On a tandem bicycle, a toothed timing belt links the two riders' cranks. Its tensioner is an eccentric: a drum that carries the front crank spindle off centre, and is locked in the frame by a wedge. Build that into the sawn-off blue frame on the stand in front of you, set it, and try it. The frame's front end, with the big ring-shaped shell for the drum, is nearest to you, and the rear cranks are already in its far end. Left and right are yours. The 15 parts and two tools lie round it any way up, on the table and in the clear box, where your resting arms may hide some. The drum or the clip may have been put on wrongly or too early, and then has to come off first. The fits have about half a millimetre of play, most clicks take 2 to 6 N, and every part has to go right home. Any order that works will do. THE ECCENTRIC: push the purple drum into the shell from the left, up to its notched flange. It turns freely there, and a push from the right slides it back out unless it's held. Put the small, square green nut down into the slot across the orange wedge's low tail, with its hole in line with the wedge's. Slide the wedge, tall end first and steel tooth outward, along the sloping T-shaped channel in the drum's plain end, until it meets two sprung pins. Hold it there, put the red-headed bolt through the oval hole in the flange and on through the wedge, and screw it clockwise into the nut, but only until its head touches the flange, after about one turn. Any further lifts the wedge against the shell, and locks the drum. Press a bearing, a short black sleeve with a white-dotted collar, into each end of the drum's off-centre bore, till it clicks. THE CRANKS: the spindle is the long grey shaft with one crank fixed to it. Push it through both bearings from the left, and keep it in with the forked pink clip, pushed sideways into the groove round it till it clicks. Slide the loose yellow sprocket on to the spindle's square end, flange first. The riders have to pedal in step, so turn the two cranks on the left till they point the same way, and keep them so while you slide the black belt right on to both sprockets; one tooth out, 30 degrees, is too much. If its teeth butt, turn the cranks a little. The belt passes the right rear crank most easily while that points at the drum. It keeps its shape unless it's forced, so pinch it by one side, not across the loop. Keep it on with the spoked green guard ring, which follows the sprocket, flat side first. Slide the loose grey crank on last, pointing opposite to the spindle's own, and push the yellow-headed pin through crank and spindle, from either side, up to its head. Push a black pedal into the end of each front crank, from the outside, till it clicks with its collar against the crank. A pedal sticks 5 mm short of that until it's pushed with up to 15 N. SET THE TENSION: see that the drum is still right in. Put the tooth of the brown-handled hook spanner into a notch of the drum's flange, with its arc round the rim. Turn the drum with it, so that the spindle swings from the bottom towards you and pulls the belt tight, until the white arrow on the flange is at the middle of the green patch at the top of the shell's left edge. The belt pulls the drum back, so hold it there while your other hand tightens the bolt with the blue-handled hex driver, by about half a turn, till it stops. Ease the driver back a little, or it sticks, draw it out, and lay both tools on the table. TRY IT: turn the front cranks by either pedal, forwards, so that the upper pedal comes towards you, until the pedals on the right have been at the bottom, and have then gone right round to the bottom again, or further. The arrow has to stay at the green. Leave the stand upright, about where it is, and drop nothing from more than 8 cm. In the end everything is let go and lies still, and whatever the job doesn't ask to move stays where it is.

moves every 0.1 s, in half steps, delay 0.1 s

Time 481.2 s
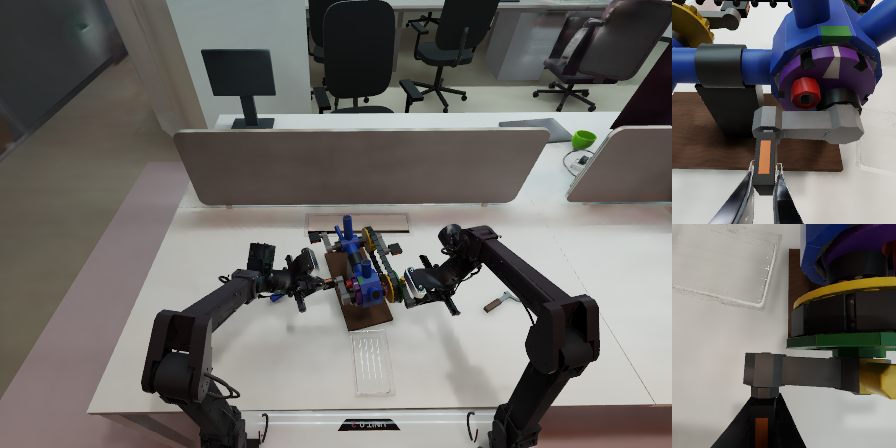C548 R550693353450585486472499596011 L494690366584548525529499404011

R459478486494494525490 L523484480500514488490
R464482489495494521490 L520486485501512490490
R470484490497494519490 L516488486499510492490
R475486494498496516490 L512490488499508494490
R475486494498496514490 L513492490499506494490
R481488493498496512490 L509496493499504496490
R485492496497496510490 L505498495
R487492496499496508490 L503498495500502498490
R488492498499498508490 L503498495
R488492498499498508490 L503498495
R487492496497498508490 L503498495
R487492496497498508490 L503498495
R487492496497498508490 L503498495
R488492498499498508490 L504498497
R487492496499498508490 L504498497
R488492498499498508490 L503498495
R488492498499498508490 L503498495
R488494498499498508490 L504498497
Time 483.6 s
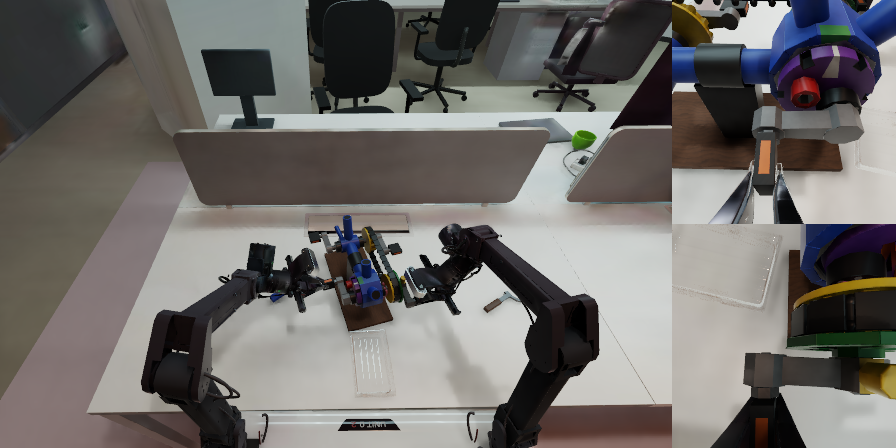C548 R550692353450585486471499596011 L494690365584548525529499404011

R500498500502500500511
R500500502502500500509
R511504506503502493500
R511506506503502493500
R511506506503502493500
R522486509503502493500
R534466511503502493500
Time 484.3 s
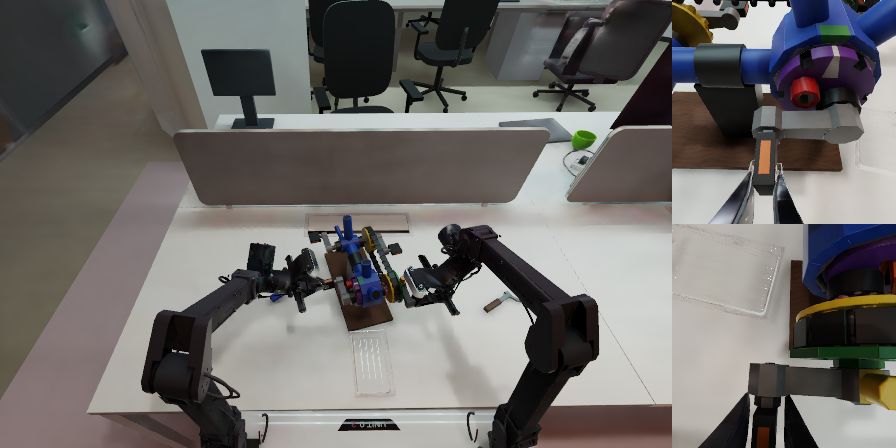C548 R549691353447583485470499595021 L494690365584548525529499404011

R546450509501502494500
R553450506499500490500
R547468505498504498500
R539488502497508505500
R539492506500512514500
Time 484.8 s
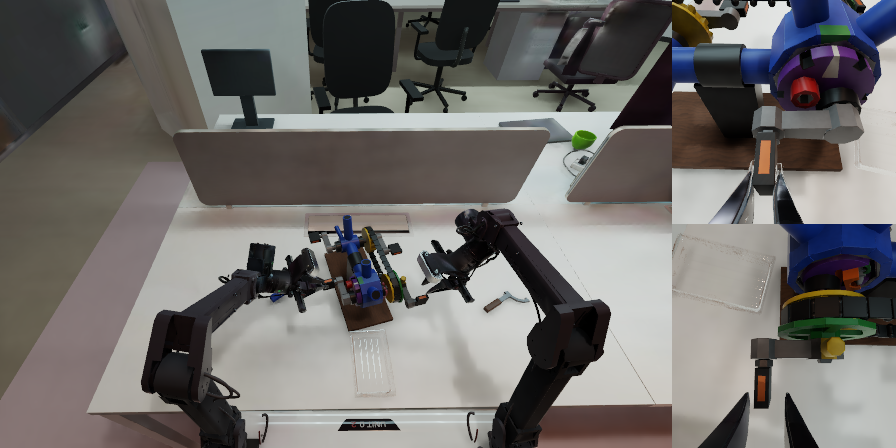C548 R555679356443581488472495596022 L494690365584548525529499404011

R542486510503514522500
R544480514508516525500
R547478515510518525500
R547474515514518524500
R546474513514518524500
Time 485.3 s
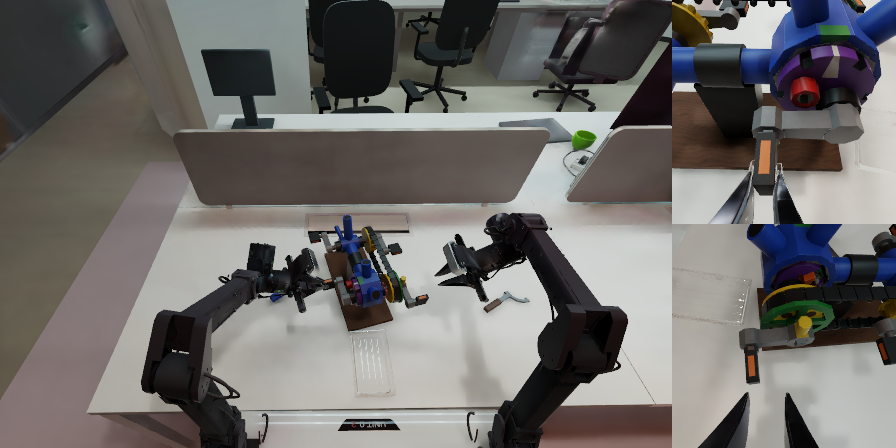C548 R562673359425566500487485598022 L494690365584548525529499404011

R533488507508512513500
R529492506507510509500
R529494504507510507500
R533492505507510507500
R529496504505508503500
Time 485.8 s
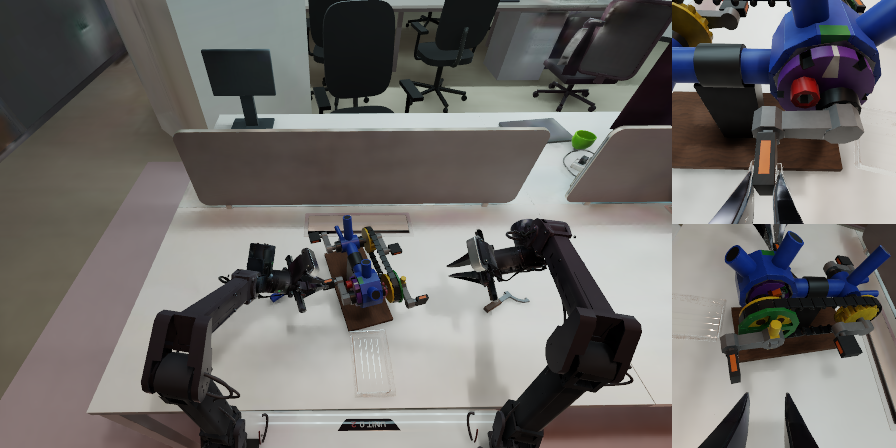C548 R568667362416552514500474597022 L494690365584548525529499404011

R520502501
R518504499500506498500
R520504499500506500500
R522502499502508502500
R524502500502508500500
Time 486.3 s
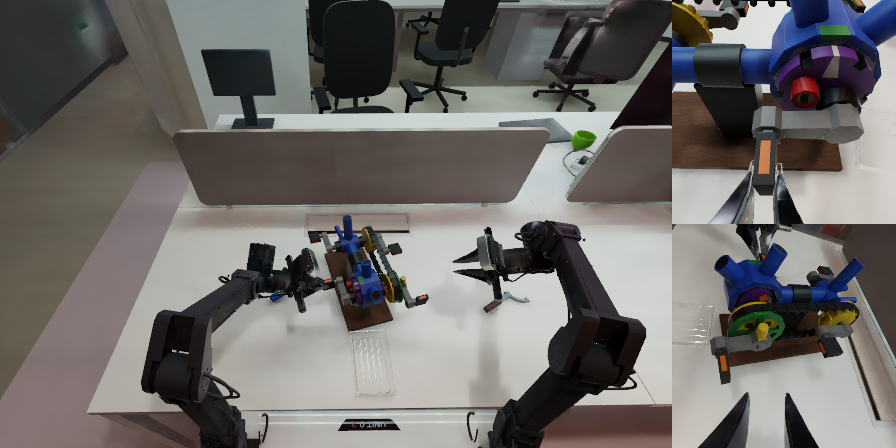C548 R570665363413546519505470595022 L494690365584548525529499404011

R520504499500506498500
R514508498
R512512496497502494500
R512514496495502493500
R512514496495502493500
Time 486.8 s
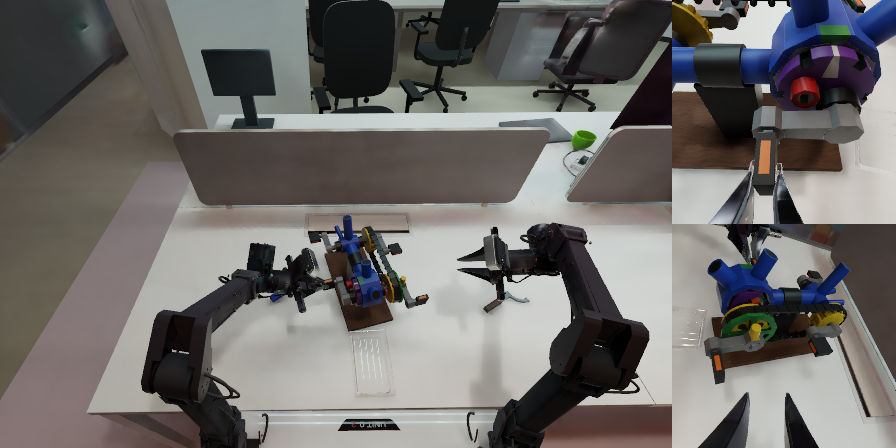C548 R572663363412542523509468594022 L494690365584548525529499404011

R512514496495502493500
R510512497495502493500
R506510497497502494500
R504508497
R502504500
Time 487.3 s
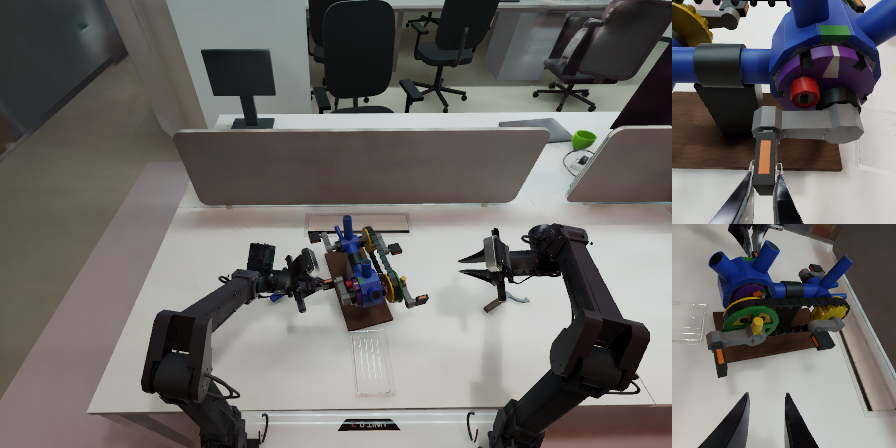C548 R573665363414545523509469595022 L494690365584548525529499404011

hold
hold
hold
L502484498
L501466496
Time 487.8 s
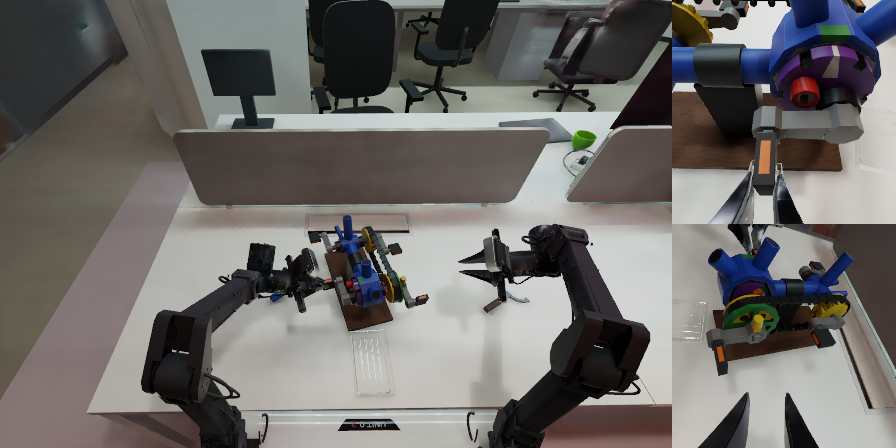C548 R573665363414545523509469595022 L494690365584548525529499404011

L506452487
L509442480
L512444470501504496490
L515450461501504494490
L517460453499504494490
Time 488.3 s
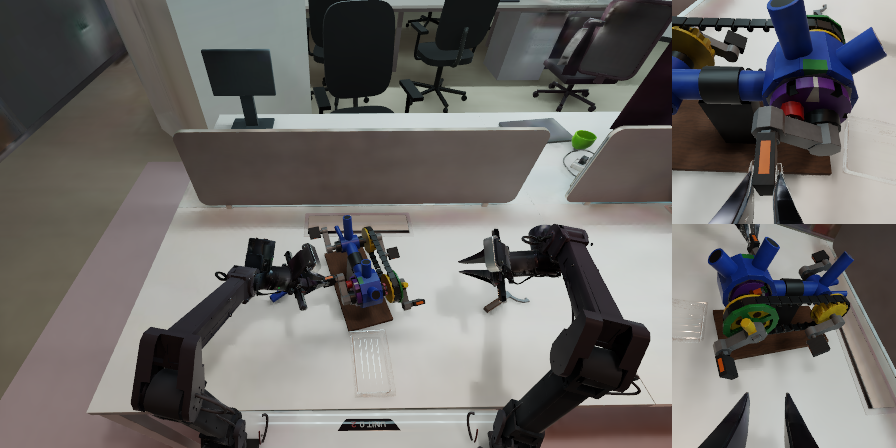C548 R573665363414545523509469595022 L494681362583550526530501405011

L519468449499504494490
L518480445497504496490
L520488442497504496490
L520500441495504497490
L520508442495504497490
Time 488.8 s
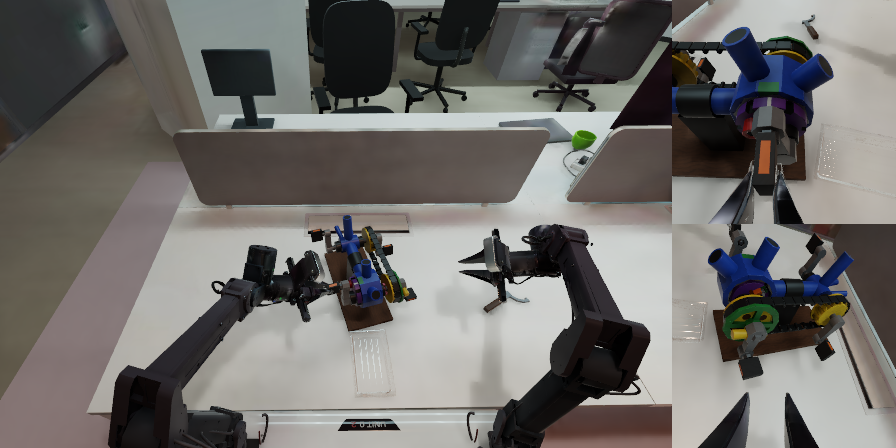C548 R573665363414545523509469595022 L497676352583548528531502405011

L520520444495506497490
L518528447493506497490
L517540453493504497490
L516548457494504499490
L513554468494504501490
